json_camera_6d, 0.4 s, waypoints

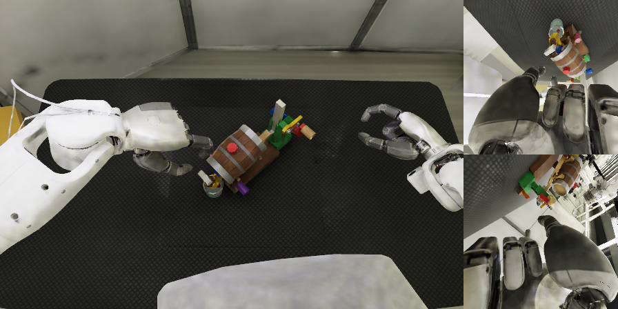R 304 -61 735, -82 -6 57, -32 86 -39, 33, tips -42 -76 199, -38 -114 199, -18 -77 99, 1 -78 93, 19 -85 82. L -72 12 629, 35 42 84, 72 -69 5, 24, tips -46 81 195, -44 112 196, -21 74 101, -1 77 95, 18 83 84. Camera 786, 0 -42 -91
{"right": {"position": [0.304, -0.061, 0.735], "rotation": [0.467, 0.501, 0.728, -0.324, 0.864, -0.386], "gripper": 0.033, "thumb": [-0.042, -0.076, 0.199], "index": [-0.038, -0.114, 0.199], "middle": [-0.018, -0.077, 0.099], "ring": [0.001, -0.078, 0.093], "little": [0.019, -0.085, 0.082]}, "left": {"position": [-0.072, 0.012, 0.629], "rotation": [-0.599, -0.587, 0.545, 0.722, -0.690, 0.051], "gripper": 0.024, "thumb": [-0.046, 0.081, 0.195], "index": [-0.044, 0.112, 0.196], "middle": [-0.021, 0.074, 0.101], "ring": [-0.001, 0.077, 0.095], "little": [0.018, 0.083, 0.084]}}

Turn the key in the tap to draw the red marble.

{"right": {"position": [0.304, -0.061, 0.735], "rotation": [0.468, 0.500, 0.728, -0.323, 0.864, -0.386], "gripper": 0.035, "thumb": [-0.042, -0.077, 0.199], "index": [-0.038, -0.114, 0.199], "middle": [-0.018, -0.077, 0.099], "ring": [0.001, -0.078, 0.093], "little": [0.019, -0.085, 0.082]}, "left": {"position": [-0.072, -0.016, 0.639], "rotation": [-0.661, -0.403, 0.633, 0.554, -0.831, 0.049], "gripper": 0.027, "thumb": [-0.046, 0.081, 0.195], "index": [-0.044, 0.112, 0.196], "middle": [-0.021, 0.074, 0.101], "ring": [-0.001, 0.077, 0.095], "little": [0.018, 0.083, 0.084]}}
